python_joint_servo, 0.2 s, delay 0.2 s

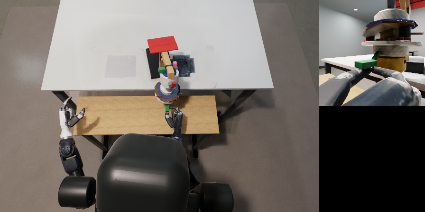R joints 0 2 25 7 2 -13 -32, 420 -69 58, 69 68 24, 71 -71 0, 0, tips -2 99 165, 6 127 168, -6 102 117, -26 105 118, -44 107 116. L joints 6 15 28 -11 -13 0 -11, 384 369 143, 78 -59 22, 57 81 15, 75, tips -6 61 181, -5 152 188, 9 98 122, 27 101 123, 45 104 119. Camera 12 -37 1085, 37 1 -93, 4 -100 0
right.servo_j([-0.005, 0.027, 0.429, 0.114, 0.034, -0.223, -0.559])
right.gripper.move(0.000)
right.move_thumb(-0.002, 0.099, 0.165)
right.move_index(0.006, 0.127, 0.168)
right.move_middle(-0.006, 0.102, 0.117)
right.move_ring(-0.026, 0.105, 0.118)
right.move_little(-0.044, 0.107, 0.116)
left.servo_j([0.097, 0.258, 0.492, -0.194, -0.220, 0.007, -0.186])
left.gripper.move(0.075)
left.move_thumb(-0.006, 0.061, 0.181)
left.move_index(-0.005, 0.152, 0.188)
left.move_middle(0.009, 0.098, 0.122)
left.move_ring(0.027, 0.101, 0.123)
left.move_little(0.045, 0.104, 0.119)

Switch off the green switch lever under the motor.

right.servo_j([0.001, 0.016, 0.430, 0.178, 0.040, -0.300, -0.552])
left.gripper.move(0.080)
left.move_thumb(-0.006, 0.062, 0.181)
